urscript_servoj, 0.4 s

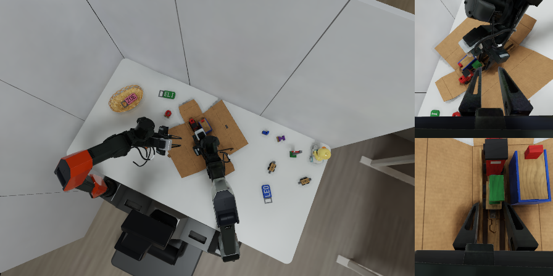R joints 35 126 -77 -6 11 -12, 413 -7 21, 45 57 -69, 78 -62 0, 35. L joints -32 101 -79 17 -23 42, 335 51 186, 38 -72 -58, -92 -24 -30, 23. Camera 224 -130 1103, 19 8 -98, 41 -91 0
servoj([0.6162, 2.1946, -1.3449, -0.1002, 0.1963, -0.2159]) # right
rq_move(157) # right
servoj([-0.5525, 1.7582, -1.3808, 0.2983, -0.4042, 0.7316]) # left
rq_move(190) # left

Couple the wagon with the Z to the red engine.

servoj([0.6010, 2.1225, -1.3630, 0.0019, 0.2061, -0.2230]) # right
rq_move(158) # right
servoj([-0.4704, 1.9278, -1.6560, 0.5856, -0.2690, 0.4595]) # left
rq_move(114) # left
